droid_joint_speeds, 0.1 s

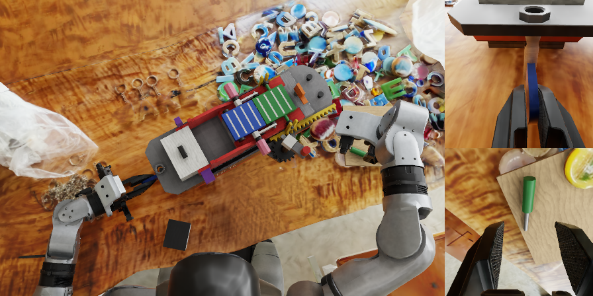R joints -125 -70 129 29 38 20 81, 301 -293 84, -2 -6 -100, 94 -33 0, 42. L joints 13 57 16 -19 -44 10 -57, 233 155 25, 49 -82 -29, -86 -51 0, 7. Camera 117 -2 846, 23 1 -97, 4 -100 0

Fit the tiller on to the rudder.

[0.00, 0.00, 0.00, 0.00, 0.00, 0.00, 0.00, 0.49, 0.02, 0.03, 0.07, -0.05, -0.05, 0.07, 0.01, 1.00]
